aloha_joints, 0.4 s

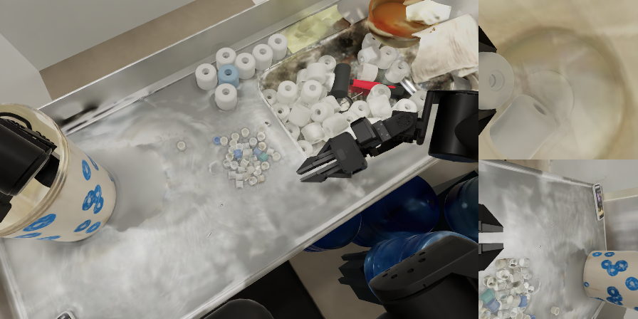R joints -3 -108 58 -113 -52 -38 38, 256 -299 233, 17 85 -50, 98 -19 0, 12. L joints -106 17 -127 -71 -102 -52 42, 517 137 195, -9 -15 -98, 90 41 -14, 55. Camera 170 -73 880, 28 -17 -94, -52 -85 0
[-1.842, 0.300, -2.213, -1.233, -1.782, -0.914, 0.739, 0.51, -0.055, -1.884, 1.009, -1.974, -0.915, -0.666, 0.665, 0.11]

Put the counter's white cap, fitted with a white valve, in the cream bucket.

[-1.820, 0.310, -2.171, -1.233, -1.823, -0.938, 0.744, 0.37, -0.055, -1.884, 1.009, -1.974, -0.915, -0.666, 0.665, 0.10]
